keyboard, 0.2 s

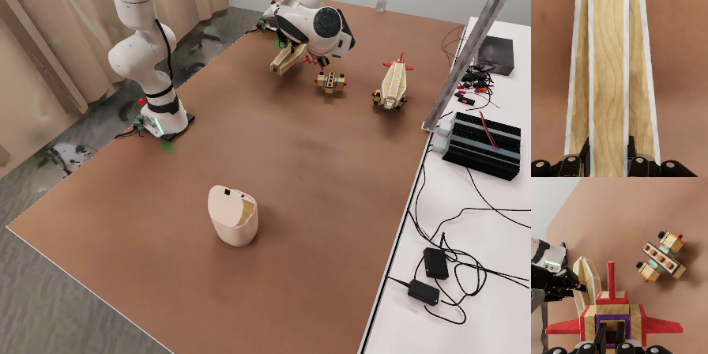R 166 552 1010, 9 64 76, 46 66 -60, 13. L 92 718 1355, 0 100 3, -84 -2 54, 32. Camera 848, -3 78 62, 100 3 0

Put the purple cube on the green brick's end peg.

R> a3 s6 x13 L> d24 r22 s22 q4 x32
